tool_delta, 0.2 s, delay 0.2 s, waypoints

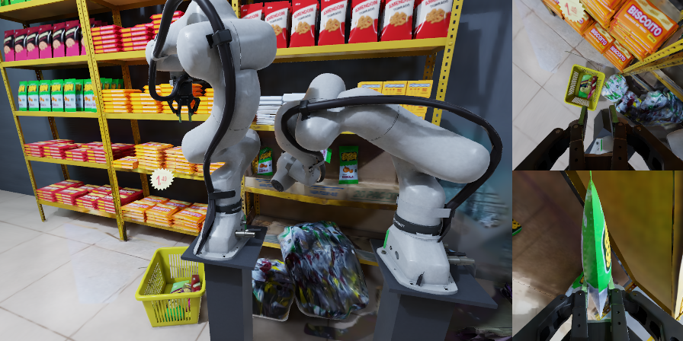R 299 276 1219, 62 -27 74, 31 -78 -54, 29. L -315 88 1072, -10 95 28, 91 -3 42, 38. Camera 1032, 0 29 96, 100 1 0

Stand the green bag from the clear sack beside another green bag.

R513478524501500507499 L500500500501500500499
